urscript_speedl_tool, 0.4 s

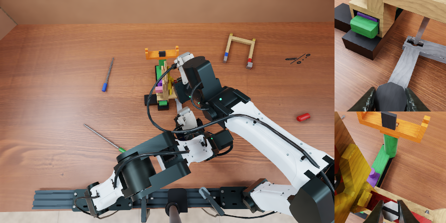R 46 612 309, -32 71 63, 89 0 46, 15. L 52 761 225, -36 49 79, 88 -9 46, 29. Camera 787, 0 95 31, 100 0 0

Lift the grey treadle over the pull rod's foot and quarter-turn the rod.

speedl(in_tool([0.000, 0.002, 0.000, 0.00, -0.01, -0.01]), a=5) # right
rq_move(255) # right
speedl(in_tool([0.008, 0.002, -0.004, 0.03, 0.04, 0.05]), a=5) # left
rq_move(206) # left
